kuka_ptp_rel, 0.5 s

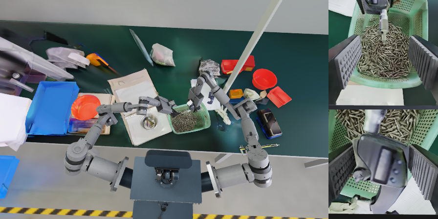R joints -32 79 65 -79 50 114 -79, 486 -167 161, 0 0 -100, 79 62 0, 52. L joints 20 90 -43 -100 -51 80 -26, 420 -51 245, 23 -59 -77, -93 -37 0, 50. Camera -131 14 1319, 45 1 -89, 5 -100 1

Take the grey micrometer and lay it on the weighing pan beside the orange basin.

R: PTP_REL {A1 0.05, A2 0.02, A3 0.01, A4 0.26, A5 -0.03, A6 -0.01, A7 -0.13}
R: GRIP(11.5)
L: PTP_REL {A1 0.61, A2 2.11, A3 1.46, A4 2.90, A5 2.55, A6 -1.76, A7 -0.22}
L: GRIP(51.4)
